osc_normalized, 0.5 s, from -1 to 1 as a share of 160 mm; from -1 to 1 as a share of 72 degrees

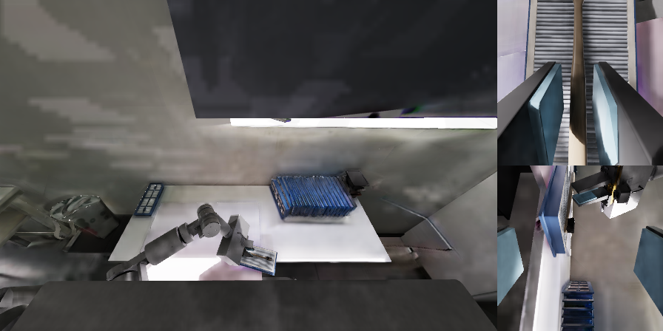R 190 -153 52, 72 69 -1, 1 0 100, 70. L 311 4 52, -13 -48 -87, -97 25 1, 17. Base. Camera 72 2 775, 71 0 -70, 0 -100 -1

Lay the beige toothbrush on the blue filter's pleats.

[0.000, 0.000, 0.000, 0.000, 0.000, 0.000, -0.70, -0.026, -0.018, -0.004, -0.006, 0.004, -0.001, 0.36, 0.000, 0.000, 0.000]
